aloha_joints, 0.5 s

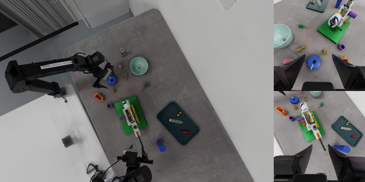R joints 6 77 69 -56 -22 -47, 311 -211 185, 35 37 -86, 84 -54 10, 49. L joints -2 89 56 -33 36 48, 336 196 93, 29 -57 -77, -85 -52 7, 86. Camera 413 -17 936, 5 10 -99, 88 -47 0
[-0.030, 1.558, 0.984, -0.580, 0.624, 0.833, 0.99, 0.107, 1.335, 1.211, -0.970, -0.386, -0.820, 0.57]

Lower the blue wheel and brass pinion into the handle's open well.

[-0.040, 1.555, 0.904, -0.510, 0.407, 0.731, 1.00, 0.169, 1.173, 1.101, -0.801, -0.440, -0.471, 0.58]
